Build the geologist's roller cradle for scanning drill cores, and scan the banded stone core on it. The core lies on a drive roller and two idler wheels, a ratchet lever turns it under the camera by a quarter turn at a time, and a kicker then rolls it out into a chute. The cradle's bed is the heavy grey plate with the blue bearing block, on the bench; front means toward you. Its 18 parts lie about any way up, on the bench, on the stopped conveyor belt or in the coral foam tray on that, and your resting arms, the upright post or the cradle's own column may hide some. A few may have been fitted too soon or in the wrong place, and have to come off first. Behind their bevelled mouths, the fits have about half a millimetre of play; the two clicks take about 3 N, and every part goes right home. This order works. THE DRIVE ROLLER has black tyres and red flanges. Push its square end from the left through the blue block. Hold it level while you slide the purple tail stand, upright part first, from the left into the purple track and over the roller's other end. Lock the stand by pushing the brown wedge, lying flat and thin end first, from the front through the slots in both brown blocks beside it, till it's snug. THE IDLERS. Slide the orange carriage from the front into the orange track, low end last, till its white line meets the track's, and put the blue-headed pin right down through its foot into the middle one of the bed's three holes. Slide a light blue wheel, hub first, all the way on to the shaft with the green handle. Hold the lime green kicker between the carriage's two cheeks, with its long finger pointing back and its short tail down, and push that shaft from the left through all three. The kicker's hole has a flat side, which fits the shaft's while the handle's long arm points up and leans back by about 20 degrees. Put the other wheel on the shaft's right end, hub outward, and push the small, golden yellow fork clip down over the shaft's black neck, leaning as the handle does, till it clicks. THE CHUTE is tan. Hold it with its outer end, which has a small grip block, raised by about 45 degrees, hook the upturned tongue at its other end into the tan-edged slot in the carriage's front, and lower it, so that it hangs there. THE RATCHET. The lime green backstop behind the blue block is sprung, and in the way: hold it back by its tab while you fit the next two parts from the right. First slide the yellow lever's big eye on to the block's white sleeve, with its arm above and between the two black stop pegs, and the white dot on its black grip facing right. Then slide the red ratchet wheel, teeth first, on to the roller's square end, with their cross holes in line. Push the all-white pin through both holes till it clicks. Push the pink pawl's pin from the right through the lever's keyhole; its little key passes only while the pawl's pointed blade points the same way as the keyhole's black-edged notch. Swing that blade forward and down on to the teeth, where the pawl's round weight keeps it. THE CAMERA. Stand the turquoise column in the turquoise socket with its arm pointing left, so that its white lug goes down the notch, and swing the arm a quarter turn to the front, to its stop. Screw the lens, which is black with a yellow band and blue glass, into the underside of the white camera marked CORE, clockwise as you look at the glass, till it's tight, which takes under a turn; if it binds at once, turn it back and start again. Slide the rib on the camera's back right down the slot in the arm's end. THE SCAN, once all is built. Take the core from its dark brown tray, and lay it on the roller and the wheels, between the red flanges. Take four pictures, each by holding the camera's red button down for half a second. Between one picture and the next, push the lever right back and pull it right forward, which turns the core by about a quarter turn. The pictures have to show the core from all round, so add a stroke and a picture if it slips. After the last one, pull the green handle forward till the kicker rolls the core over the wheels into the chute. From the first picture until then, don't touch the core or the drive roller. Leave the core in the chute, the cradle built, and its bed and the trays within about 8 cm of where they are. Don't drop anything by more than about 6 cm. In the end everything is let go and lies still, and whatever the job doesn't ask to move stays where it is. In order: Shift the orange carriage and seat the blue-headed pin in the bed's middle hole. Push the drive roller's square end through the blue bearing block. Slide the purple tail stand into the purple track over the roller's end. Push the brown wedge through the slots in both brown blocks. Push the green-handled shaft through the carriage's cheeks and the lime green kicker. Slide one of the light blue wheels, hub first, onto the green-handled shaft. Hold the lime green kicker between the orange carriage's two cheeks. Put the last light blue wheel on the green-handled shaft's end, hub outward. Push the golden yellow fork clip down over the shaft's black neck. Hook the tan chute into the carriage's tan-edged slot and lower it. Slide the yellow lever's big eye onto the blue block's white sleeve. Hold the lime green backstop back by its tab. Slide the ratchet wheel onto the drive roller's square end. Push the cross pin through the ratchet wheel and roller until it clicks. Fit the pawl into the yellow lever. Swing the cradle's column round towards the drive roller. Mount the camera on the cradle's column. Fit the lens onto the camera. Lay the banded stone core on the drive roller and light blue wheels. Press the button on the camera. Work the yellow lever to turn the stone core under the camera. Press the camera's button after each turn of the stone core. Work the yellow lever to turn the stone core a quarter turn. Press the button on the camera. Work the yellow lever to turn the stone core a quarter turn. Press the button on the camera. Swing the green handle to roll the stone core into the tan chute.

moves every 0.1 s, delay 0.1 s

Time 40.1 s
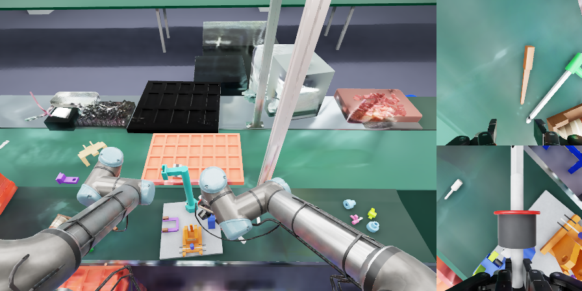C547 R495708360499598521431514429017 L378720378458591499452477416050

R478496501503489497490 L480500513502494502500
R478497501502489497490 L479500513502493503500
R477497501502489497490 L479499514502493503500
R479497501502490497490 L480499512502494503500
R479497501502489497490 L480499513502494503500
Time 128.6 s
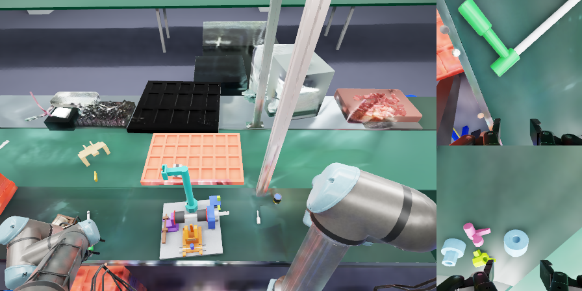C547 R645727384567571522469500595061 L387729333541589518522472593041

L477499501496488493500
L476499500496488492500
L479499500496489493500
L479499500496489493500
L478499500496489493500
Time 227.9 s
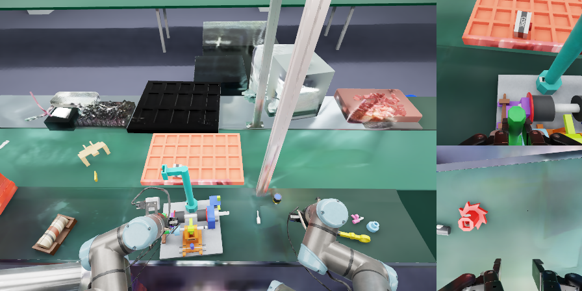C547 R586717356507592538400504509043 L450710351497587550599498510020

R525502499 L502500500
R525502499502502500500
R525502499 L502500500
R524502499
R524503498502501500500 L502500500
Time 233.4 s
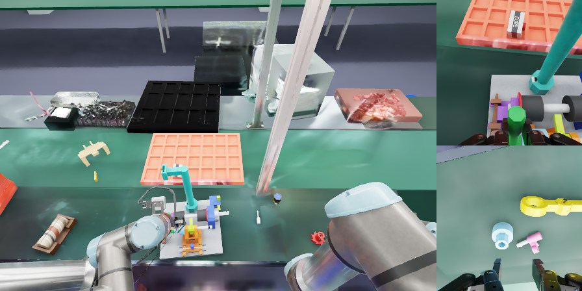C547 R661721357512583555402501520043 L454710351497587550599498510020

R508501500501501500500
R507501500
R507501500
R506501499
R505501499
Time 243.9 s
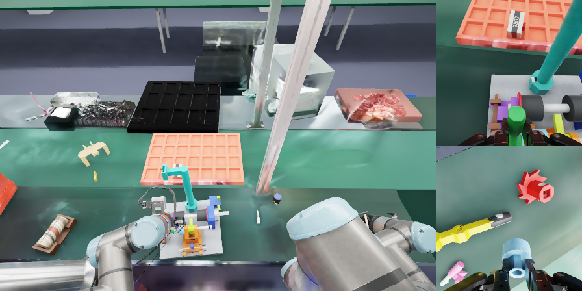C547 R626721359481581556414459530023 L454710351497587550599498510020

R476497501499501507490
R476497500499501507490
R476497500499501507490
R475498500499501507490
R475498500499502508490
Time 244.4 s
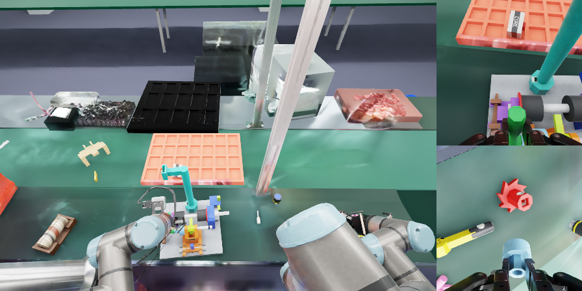C547 R619720359476580555418453532023 L454710351497587550599498510020

R474498500499502508490
R474498500499502508490
R474498500498501508490
R476498500498501507490
R476498500498501507490
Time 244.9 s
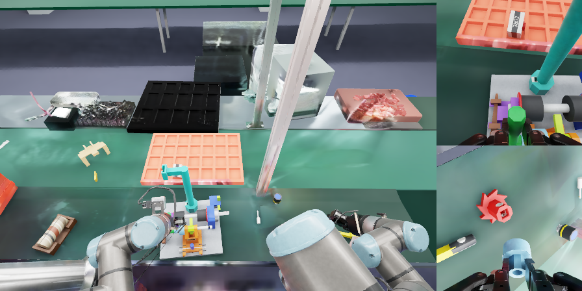C547 R611720359470579554423447534023 L454710351497587550599498510020

R476498500498501507490
R475498500498501507490
R475499500498501508490
R474499499498501508490
R474499499498501508490
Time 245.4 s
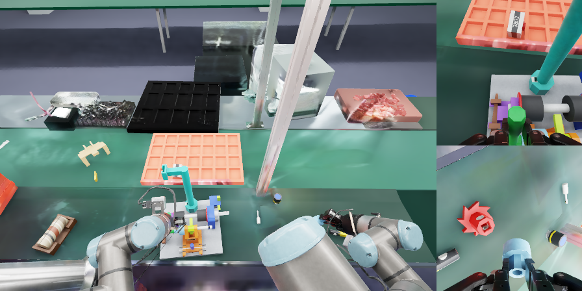C547 R603720358464578552427442537023 L454710351497587550599498510020

R474499499498501508490
R476498500498501507490
R476499500498501507490
R476499500498501507490
R475499500498501507490
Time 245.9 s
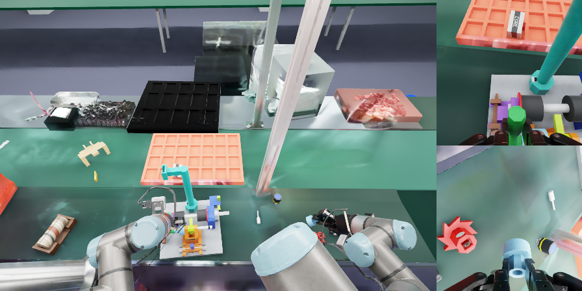C547 R596719358459576551432438539023 L454710351497587550599498510020

R474499499498501507490
R474499499498501508490
R474499499498501508490
R474499499498501508490
R476499500498501507490
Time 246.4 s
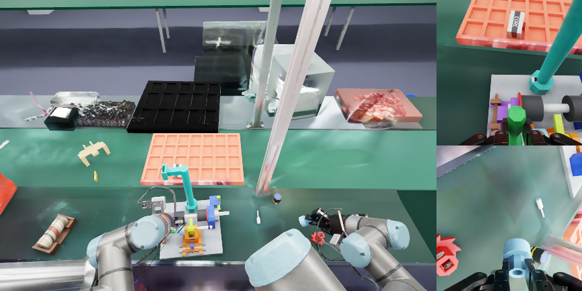C547 R588719357454574549438433541023 L454710351497587550599498510020

R476499500498501507490
R476499500497501507490
R475499499497501507490
R475499499497501507490
R474499499497501507490
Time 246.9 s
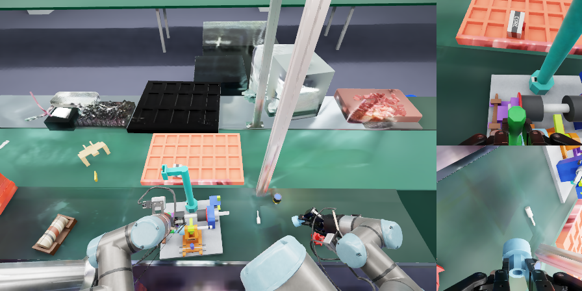C547 R581719357449572548443431544023 L454710351497587550599498510020

R474499499497501507490
R474499499498501508490
R476499499498501507490
R476499499498501507490
R476499499497501507490
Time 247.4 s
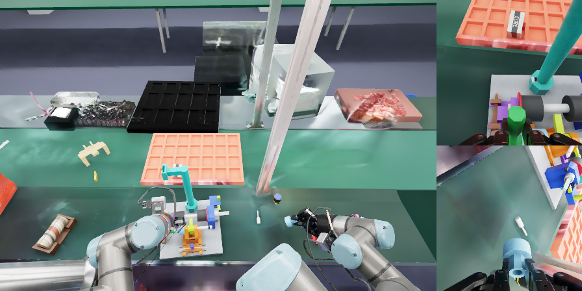C547 R574719356444569546449428546023 L454710351497587550599498510020

R475499499497501507490
R475499499497501507490
R474499499497501507490
R474499500497501507490
R474499500497501507490
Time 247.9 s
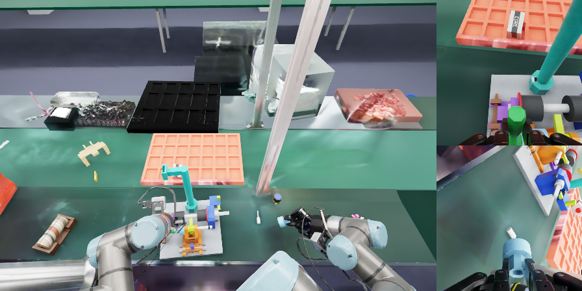C547 R567718356441567545454426549023 L454710351497587550599498510020

R476499500497501507490
R476499499497500507490
R476499499497500507490
R476499499497500507490
R475499499497501507490
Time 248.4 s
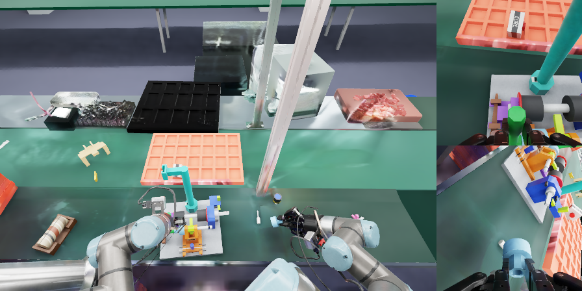C547 R559718355436564542460425552023 L454710351497587550599498510020

R475499499497501507490
R475499499497501507490
R474499499497501507490
R476499499497501506490
R476499499497500506490
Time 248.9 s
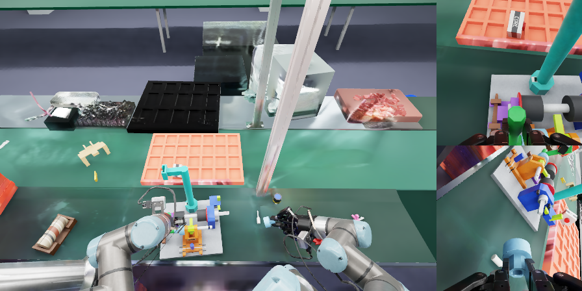C547 R553718355432561541465424555023 L454710351497587550599498510020

R476499499497500506490
R476499499497500506490
R475499498497501507490
R475499498496501507490
R475499498496501507490
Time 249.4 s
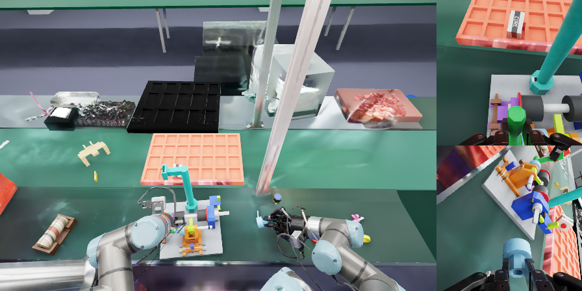C547 R545717354428557539471424558023 L454710351497587550599498510020

R474499499496501507490
R476499499497500506490
R476499499497500506490
R476498498497500506490
R476498498497500506490
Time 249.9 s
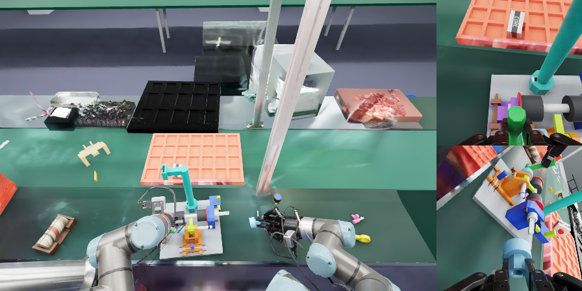C547 R537717354425554537476425561023 L454710351497587550599498510020

R475498498496501506490
R475499498496501506490
R475499498496501506490
R475499498496500506490
R476499498497500505490
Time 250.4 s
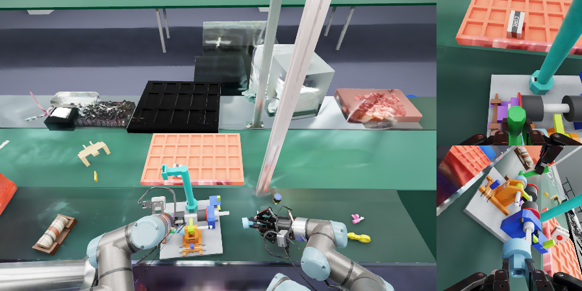C547 R531717353422551536480426564023 L454710351497587550599498510020

R476498498497500505490
R476498498497500505490
R475498498496500505490
R475498498496500506490
R475499498496500506490
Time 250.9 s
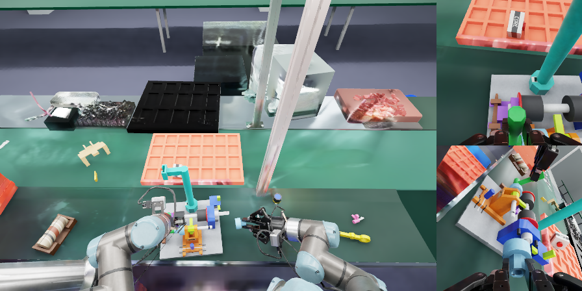C547 R524716352420549534484427567023 L454710351497587550599498510020

R475499498496501506490
R475499498496501505490
R477499498496501505490
R477500499497500504490
R478502499497500504490
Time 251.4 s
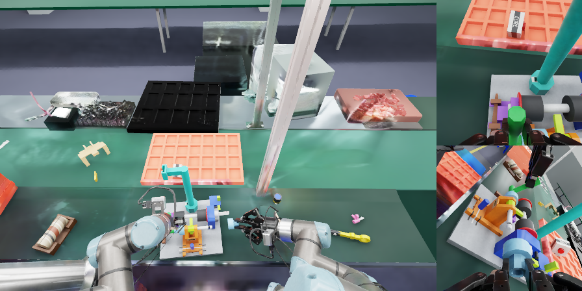C547 R517716351417546533489430570023 L454710351497587550599498510020

R479503499497500504490
R480504499497500504490
R482504499498500504490
R483503499498500503490
R485503499498500503490
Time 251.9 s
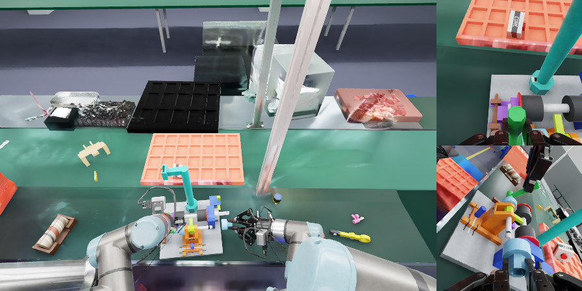C547 R511717351416544531491431572023 L454710351497587550599498510020

R486503500
R489502500
R491504500
R493505500
R494506500
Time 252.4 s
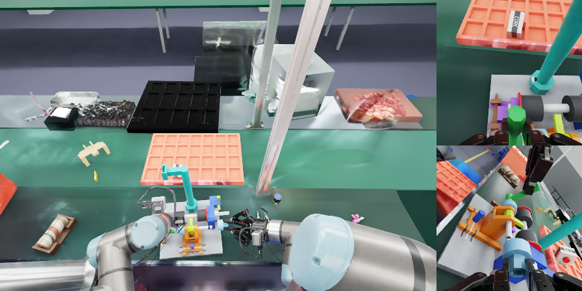C547 R507718351415543531492432573023 L454710351497587550599498510020

R495506501
R496506501
R496505501
R497505501
R497505501
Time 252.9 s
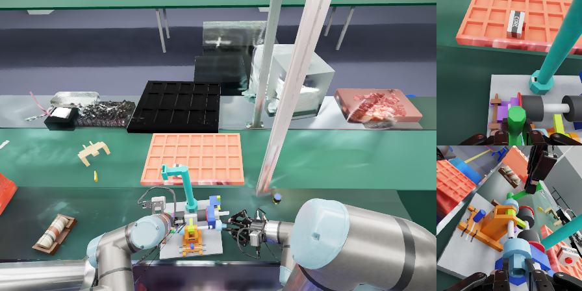C547 R506720351415542531493432573023 L454710351497587550599498510020

R497504501
R498504501
R498504501
R498503501
R498503501
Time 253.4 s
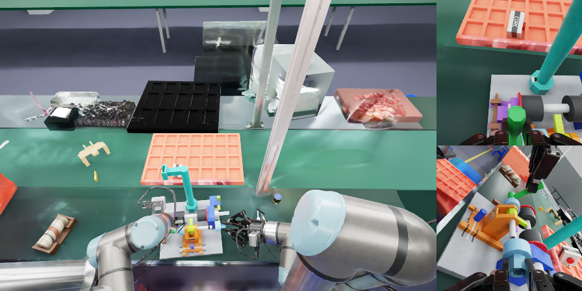C547 R505721351415542531493432573023 L454710351497587550599498510020

R498503501
R498503501
R498504501
R498504501
R498504501
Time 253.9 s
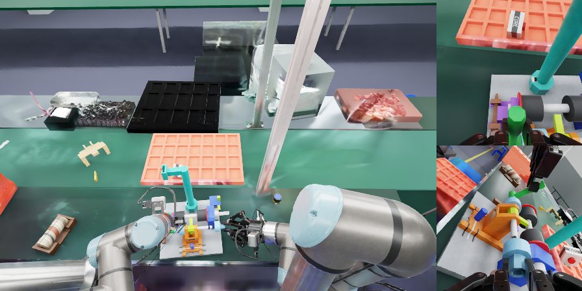C547 R504722351415542531493432573023 L454710351497587550599498510020

R498503501
R499502501
hold
hold
hold
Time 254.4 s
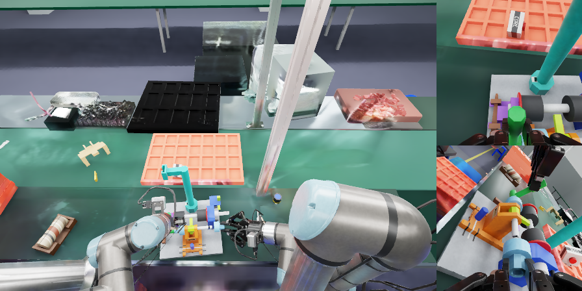C547 R504723351415542531493432573023 L454710351497587550599498510020

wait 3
R498499500
R497499500500500499490
R496499500
R495500500
R495500500
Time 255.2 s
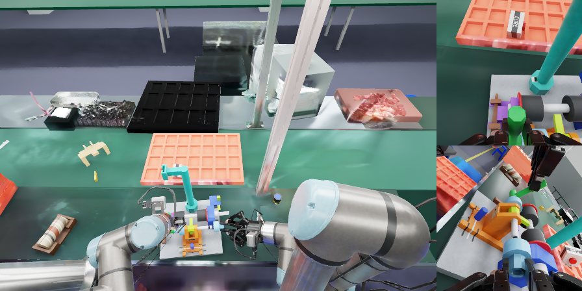C547 R503723351415543531492432573023 L454710351497587550599498510020

R495500500
R496500499
R496500499
R496500499
R497500500
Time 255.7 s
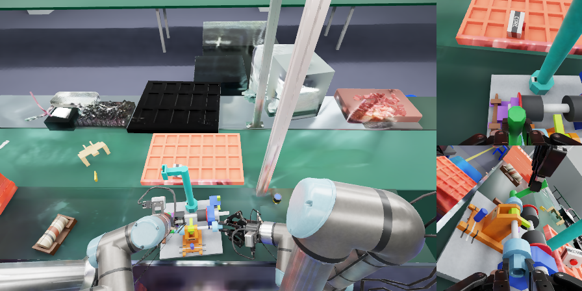C547 R502723351415543531492432573023 L454710351497587550599498510020

R497500500
R497500500
R497500500
R497500500
R496500499
